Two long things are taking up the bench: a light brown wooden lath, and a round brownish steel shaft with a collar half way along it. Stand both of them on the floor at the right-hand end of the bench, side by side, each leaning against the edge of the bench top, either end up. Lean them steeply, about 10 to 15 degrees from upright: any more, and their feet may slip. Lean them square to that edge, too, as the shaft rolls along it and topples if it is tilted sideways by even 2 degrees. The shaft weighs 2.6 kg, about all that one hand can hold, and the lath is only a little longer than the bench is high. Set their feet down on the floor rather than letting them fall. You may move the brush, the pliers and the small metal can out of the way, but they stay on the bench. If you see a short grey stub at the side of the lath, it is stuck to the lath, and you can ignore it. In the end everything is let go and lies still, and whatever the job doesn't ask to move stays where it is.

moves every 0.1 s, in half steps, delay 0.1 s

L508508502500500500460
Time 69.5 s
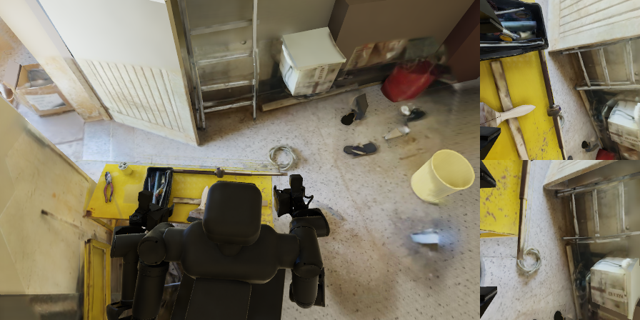C559 R555778384494557582600500508105e562775269 L415781365526559577595500468105e417752242

L515518506498498499460
L534538512494496500460e471494507
L547552517494496500478e461498514
L566568518490498499492
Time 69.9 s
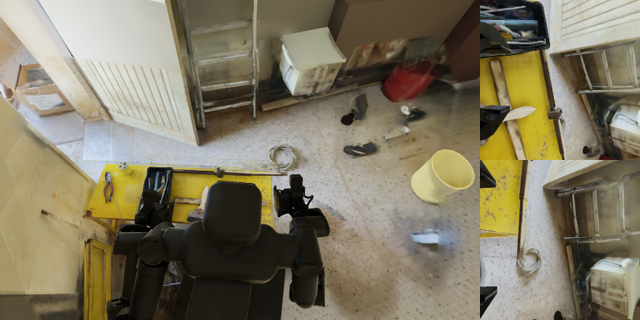C559 R555778384494557582600500508105e562775269 L419786367522560577596501471063e415753244

L573578522490494499500
L581576529492494500500
L582580527490496499500e494544552
L579578528490496499500e498544558
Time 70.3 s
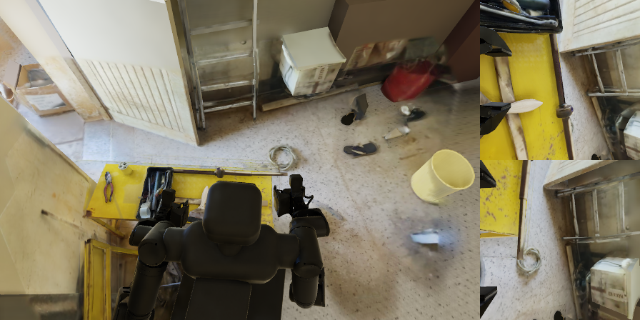C559 R555778384494557582600500508105e562775269 L432801372517565574597501476058e414759251

L578580526490496499500
L572570524492496500500
L563564522492496500500
L543544516494496498500
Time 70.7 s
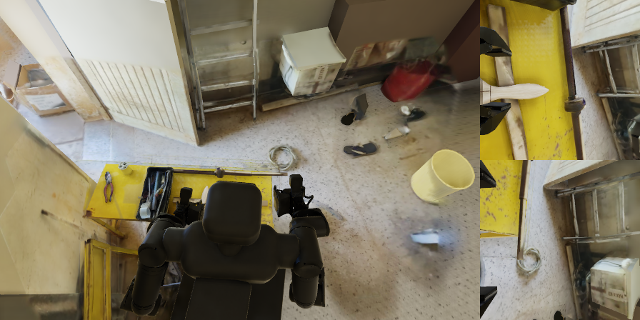C559 R555778384494557582600500508105e562775269 L445816378513570570598501480058e416767260

L531528509e495512526
L513512504e483504516
L504506501
hold
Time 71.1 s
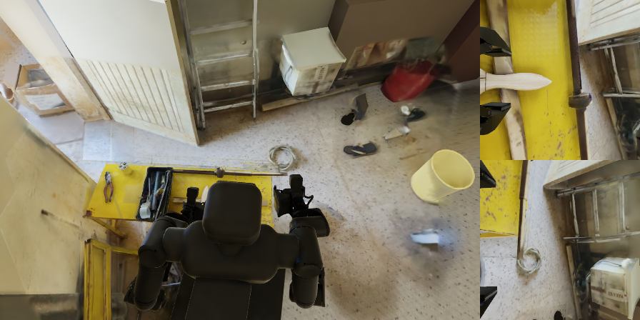C559 R555778384494557582600500508105e562775269 L450821379513571569598500482058e418770264

hold
L503508503
L503516505
L503534511
L504548516e481506524
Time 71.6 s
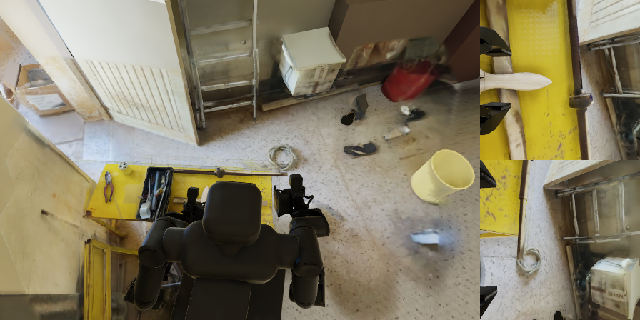C559 R555778384494557582600500508105e562775269 L450823380513571569598500482058e417770265

L506556516499502502500e478506527
L504558516
L506544510500502500500
L503530505
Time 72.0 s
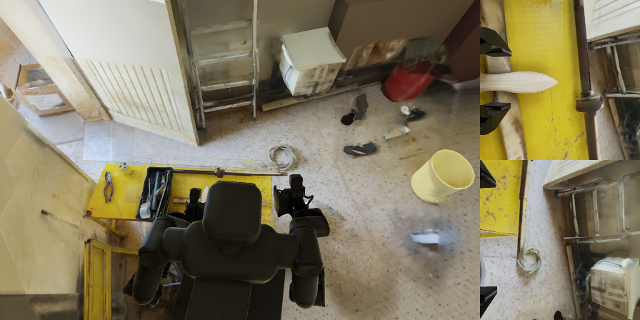C559 R555778384494557582600500508105e562775269 L451833383513571569598500481058e415771270

L501514502
L501504502e488498507
Le488498505
hold
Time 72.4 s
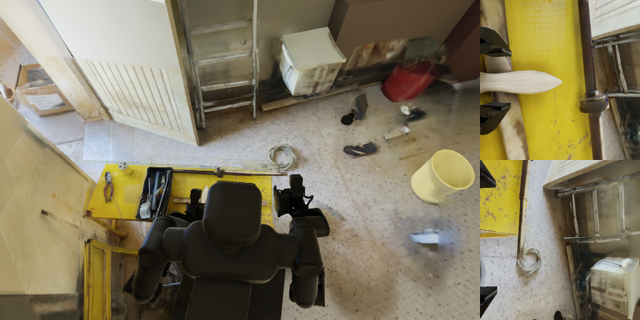C559 R555778384494557582600500508105e562775269 L451836384513571569598500481058e414772271

hold
hold
L501500498500502500460
L500498500500502500460
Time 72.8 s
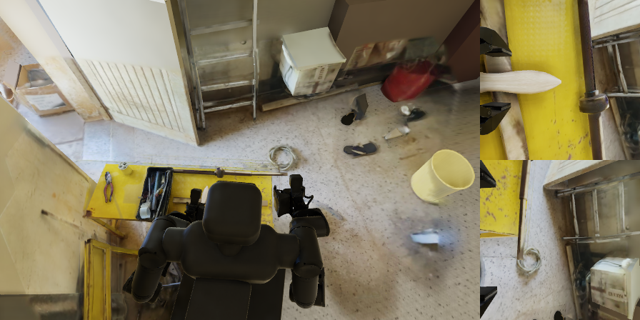C559 R555778384494557582600500508105e562775269 L451836384514571569598500480053e414772271

L501500498500500500460
L501500498498500499460
L501494498498500499460e488498505
L501490498500500500460e484496504
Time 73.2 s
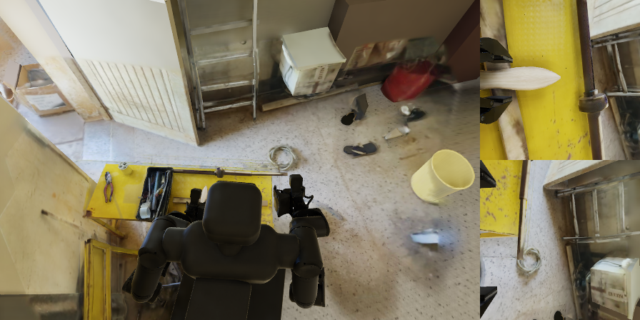C559 R555778384494557582600500508105e562775269 L451836384514571569598500480042e413771272

L499472502
L501456504
L489436516
L479426523
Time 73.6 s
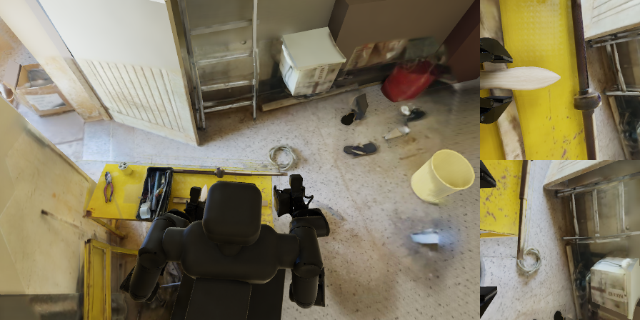C559 R555778384494557582600500508105e562775269 L451830384514572568598500480042e411771273

L464414540
L454408552
L454414554
L459422551
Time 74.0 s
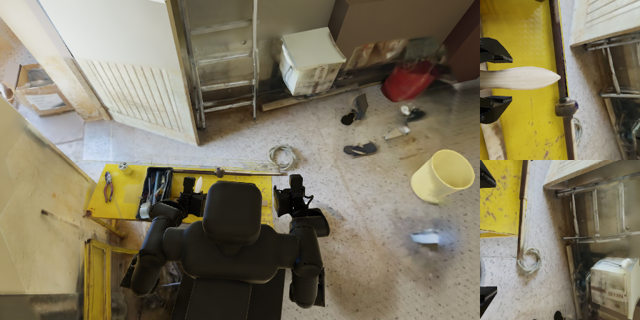C559 R555778384494557582600500508105e562775269 L445815391514572568598500480042e410772279

L471446536
L480462526
L493482509e487498515
L497490503e488496505
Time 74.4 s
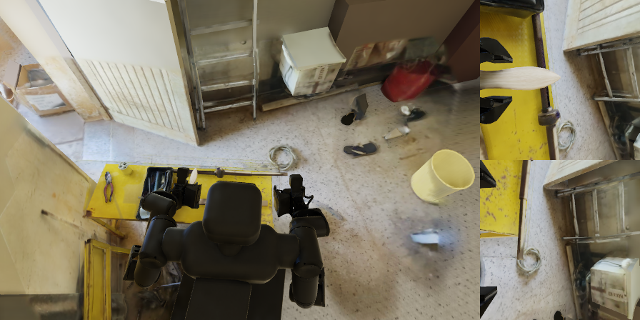C559 R555778384494557582600500508105e562775269 L440806397514571569598500480042e409774286

L496498501
hold
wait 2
L485494502
L470490502
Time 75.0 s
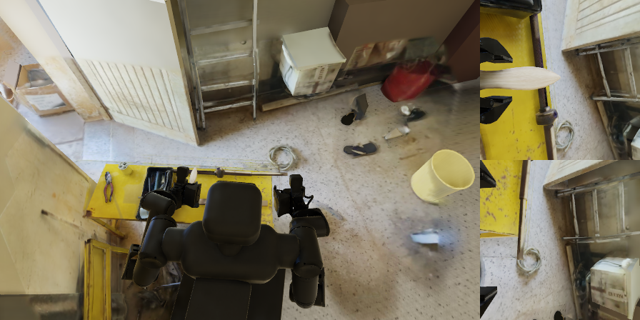C559 R555778384494557582600500508105e562775269 L439805397514571569598500480042e407773287

L437482501
L413476501
L379476504
L362480503e419442479
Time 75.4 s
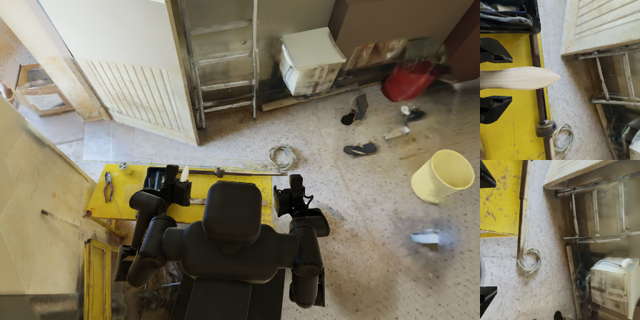C559 R555778384494557582600500508105e562775269 L426801398515571569598500479042e400769285

L349490499e419434471
L347498497
L344504494
L344502494
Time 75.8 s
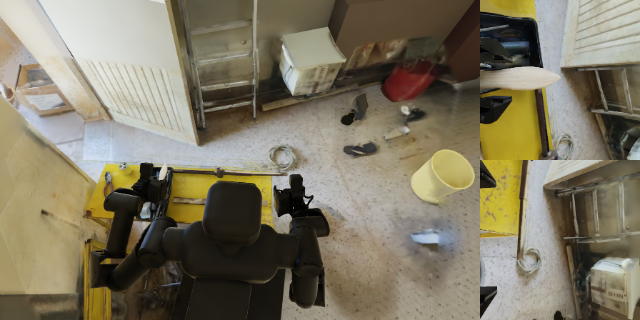C559 R555778384494557582600500508105e562775269 L398798398516570570598500479042e385757281

L344504492
L346506495
L353520492493496502490
L360534488491494504490
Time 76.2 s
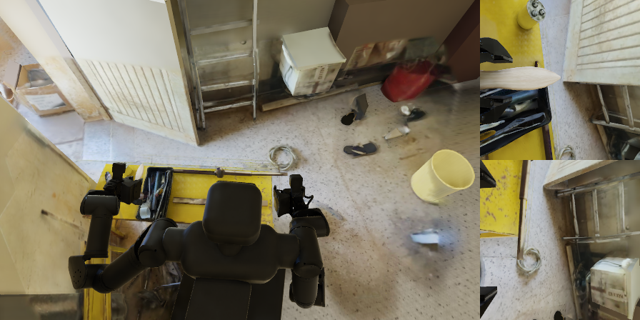C559 R555778384494557582600500508105e562775269 L368799398515571569598500479042e377747280

L385564487489496503490
L411590486487496503490
L444610486487496503490
L465620490489496501490
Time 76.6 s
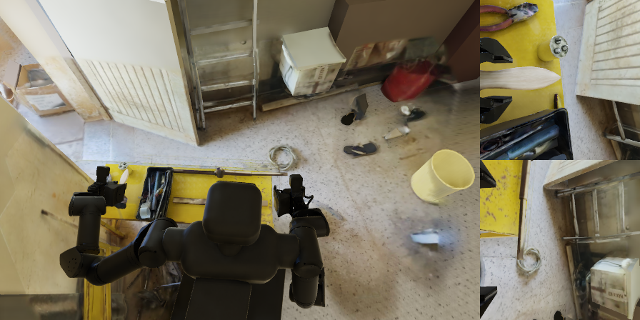C559 R555778384494557582600500508105e562775269 L346812396511576564598502481042e374744287

L487616494
L497604497
L503576497
L502550499
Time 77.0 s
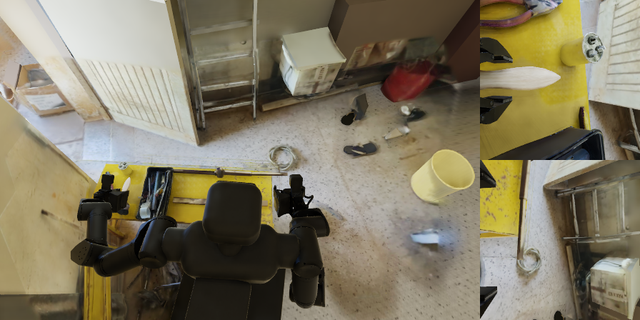C559 R555778384494557582600500508105e562775269 L343833395510578562598501482042e377749295

L501526502
L501514502
L502506501
hold
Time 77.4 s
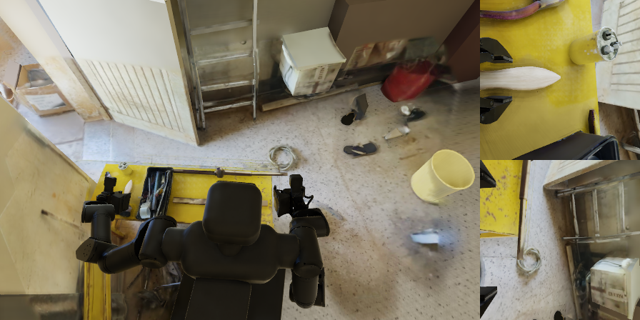C559 R555778384494557582600500508105e562775269 L343838395510578561598501482042e378752298

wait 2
L502504501500502500520
L502504501500502500520
L500504500500500500518
L500502500500500500506
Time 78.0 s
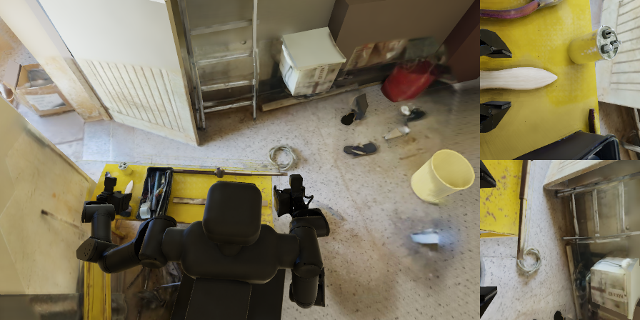C559 R555778384494557582600500508105e562775269 L343839395511578562598501481058e379752298

hold
hold
hold
R496508501500492500460 L501494498
R492518500500486500460 L501486498
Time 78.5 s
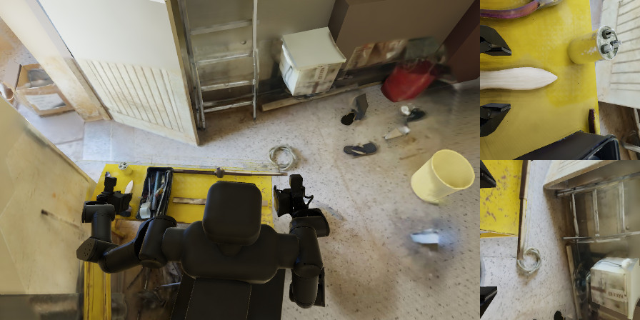C559 R555778384493557582600500509102e564774268 L343839395511578562598501481061e378752298

R488542499497470497460 L500464500
R478560498495456496471e614454478 L498446499
R478578498493446494484e636438490 L498430506
R476588496494438492492 L502424509500504500500
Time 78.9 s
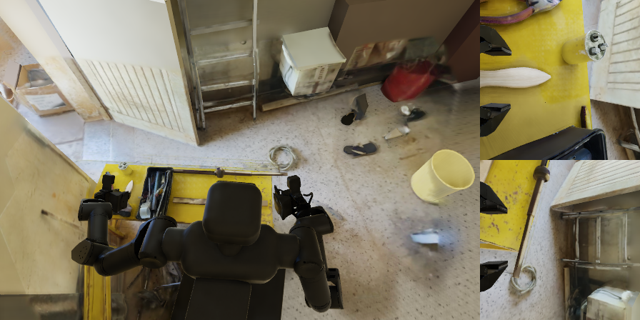C559 R550786385472557578594500534054e579768266 L343831395511578561598501481061e376748295

R472596494494436492500 L508422523498516501500
R472596496493436494500 L511424536495524503500
R471592498495434495500 L522430548493532504500
R472588503496436493500 L534436555491540504500
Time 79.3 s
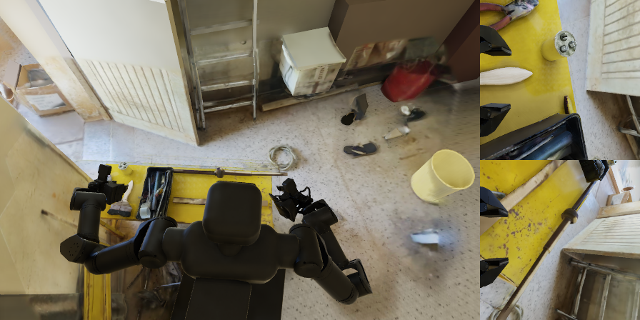C559 R543803384442560555568499573049e599758274 L345816400518580557595501469061e371740297

R472588505495436495500 L539452548490538506500
R469584508497434495500 L538462542492532506500
R475574510497444495500 L532480526495522505500
R476564512499452498500 L522486517499514504500
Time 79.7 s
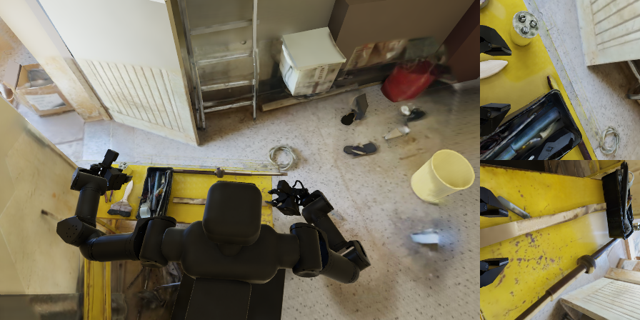C559 R536820383425563521527500596049e602759292 L353806409529584546584501446061e368733308

R482542512501466498500 L513496506499508502500
R489528511501480498500 L505498504
R494510507500490500500
R497504503
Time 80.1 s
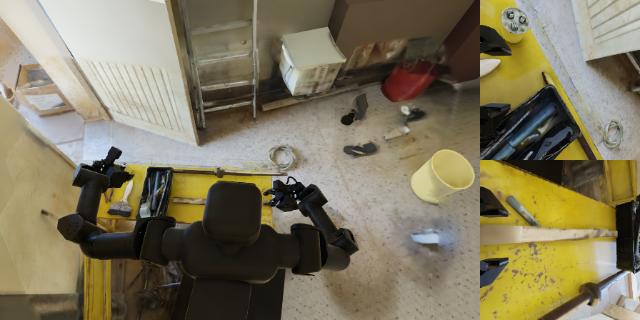C559 R533828384423564504505500600049e597762304 L356805411530584545581502442061e368733310

hold
hold
hold
R492504500
R488508499
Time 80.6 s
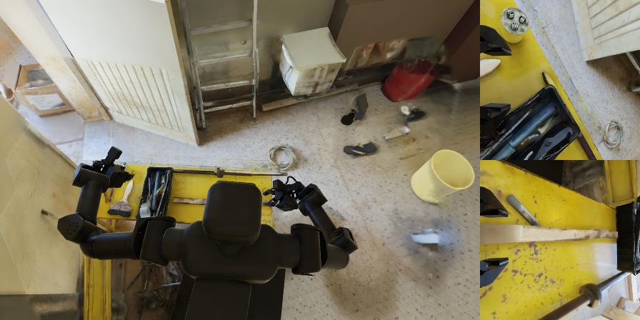C559 R533828384423564504505500600049e596762305 L356805411530584544581502442061e368733310

R478518498
R469526500
R461532498
R459534499
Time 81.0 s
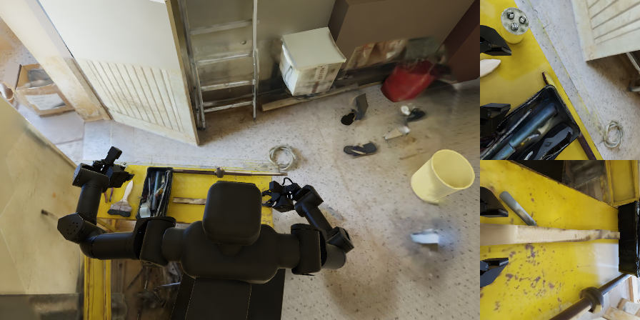C559 R528832384423564504505500600049e593764306 L355805411530584544581502442061e368733310

R461534499
R463532500
R473522499
R482514499
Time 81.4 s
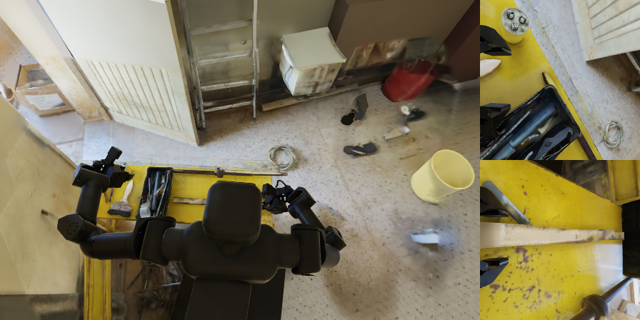C559 R521839384423564503505500600049e587767308 L355805411530584544581502442061e368733310

R494508500
R498506499
R501506498
R501506496
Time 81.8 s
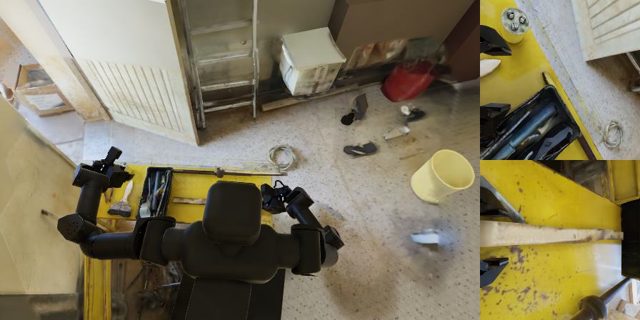C559 R519839384423563504504499600049e586768309 L355805411530584544581502442061e368733310

R501506496
R501506496
R503506497
R503506497
R502504494499500498460
R502502492499500498460
R504504493499502498461
R504504495498502499470
